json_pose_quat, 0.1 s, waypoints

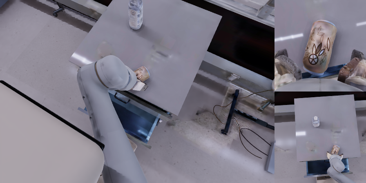R 393 -11 63, 45 -8 -89, -17 -98 1, 121. Camera 192 -141 657, 25 14 -96, 50 -87 0
{"arm": {"position": [0.393, -0.011, 0.063], "rotation": [0.023, 0.968, -0.084, 0.235], "gripper": 0.121}}

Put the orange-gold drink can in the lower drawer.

{"arm": {"position": [0.402, -0.012, 0.041], "rotation": [0.022, 0.969, -0.082, 0.233], "gripper": 0.122}}
